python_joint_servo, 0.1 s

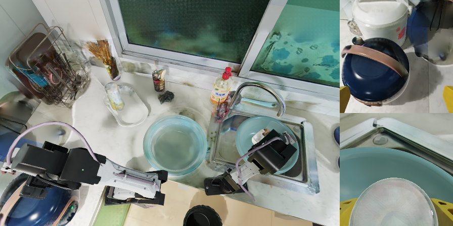R joints -56 97 17 50 13 6, 174 -550 38, 30 -83 -48, -94 -34 1, 65. L joints 77 53 94 -79 0 0, 41 420 395, 17 79 -60, 98 -21 0, 94. Camera -120 31 972, 49 -3 -87, -8 -100 -1
right.servo_j([-0.976, 1.692, 0.305, 0.879, 0.223, 0.105])
right.gripper.move(0.065)
left.servo_j([1.351, 0.918, 1.647, -1.374, 0.000, -0.002])
left.gripper.move(0.094)

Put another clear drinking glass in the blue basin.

right.servo_j([-0.976, 1.692, 0.305, 0.879, 0.225, 0.107])
right.gripper.move(0.030)
